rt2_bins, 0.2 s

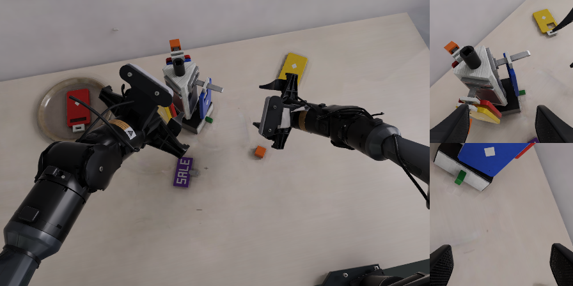R 442 -172 121, 64 43 -63, 76 -32 56, 80. L 401 42 272, 62 -47 -63, -72 -66 -22, 56. Camera 116 11 764, 37 -8 -92, -21 -98 0

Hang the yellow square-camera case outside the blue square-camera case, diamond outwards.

0 129 117 123 101 122 133 48 149 125 123 111 134 148 114
